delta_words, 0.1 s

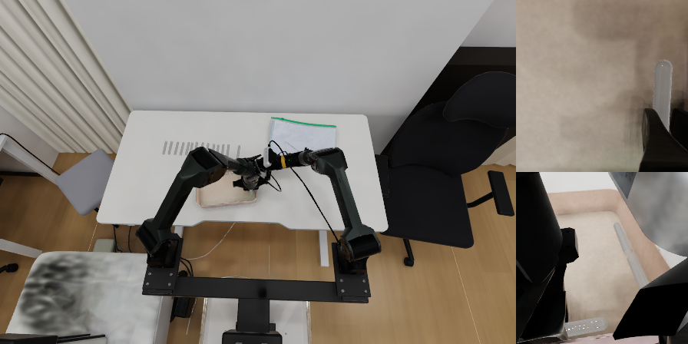R -35 1052 581, -94 35 2, 3 1 100, 4. L -45 1085 495, -3 99 12, 99 2 10, 12. Camera 1106, -1 88 47, 100 1 0

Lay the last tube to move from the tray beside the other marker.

R right 2 down 8 near 2 tipright 2 close 1 L left 3 near 2 tipaway 0 close 9
